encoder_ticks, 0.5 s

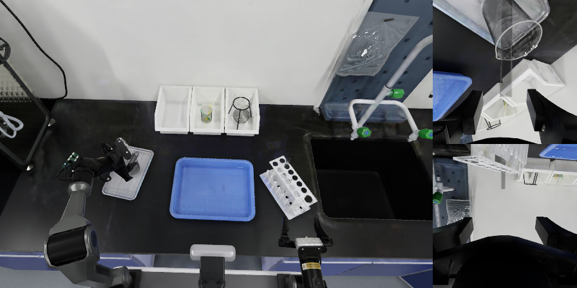R joints 0 -2 1 6 12 -8, 182 -293 198, 99 1 -10, -2 100 -7, 86. L joints 17 92 -63 -45 40 102, 412 322 183, 63 -28 -72, 69 62 37, 52. Camera -88 -5 1052, 55 0 -83, 2 -100 2
2050,2028,2064,2113,2179,1956,86,2247,3090,1335,1536,2504,3206,52

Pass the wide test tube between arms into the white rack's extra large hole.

2050,2028,2064,2113,2179,1956,86,2197,3173,1322,1465,2423,3266,12
